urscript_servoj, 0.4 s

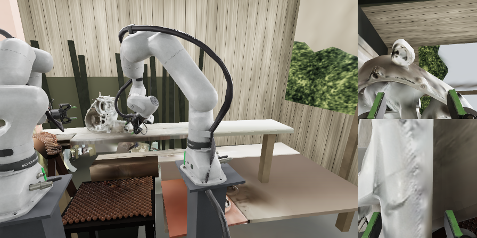R joints 73 38 -41 -125 148 150 -45, 549 -33 51, 58 47 -66, -48 -45 -75, 77. L joints 4 48 16 -100 -113 97 59, 742 344 148, 61 -79 -7, 1 -9 100, 76. Camera -705 -59 453, 93 -25 -26, -26 -97 0
servoj([1.2773, 0.6620, -0.7135, -2.1775, 2.5893, 2.6100, -0.7824]) # right
rq_move(40) # right
servoj([0.0658, 0.8308, 0.2834, -1.7411, -1.9651, 1.6922, 1.0279]) # left
rq_move(41) # left

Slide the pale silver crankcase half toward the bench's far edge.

servoj([1.2638, 0.6733, -0.7153, -2.1740, 2.5746, 2.5718, -0.7757]) # right
rq_move(152) # right
